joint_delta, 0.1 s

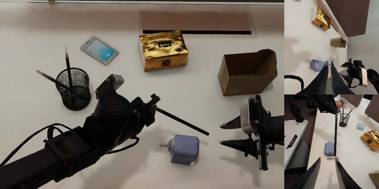R joints -8 106 82 -74 -60 -100, 341 -199 159, 4 86 -50, 100 -5 -1, 35. L joints -43 92 68 -4 -6 -71, 375 -21 203, 68 -53 -51, 17 -56 81, 9. Camera 27 4 866, 50 0 -87, 5 -100 3

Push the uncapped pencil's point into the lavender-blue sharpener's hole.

R500500500500500500499 L443570469620492319491
